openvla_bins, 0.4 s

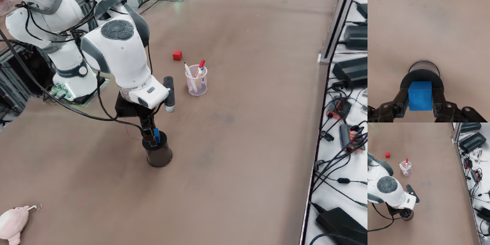R -96 41 807, 12 66 74, 10 74 -67, 35. Camera 738, -12 -66 -74

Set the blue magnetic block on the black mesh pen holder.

128 128 128 128 128 128 0
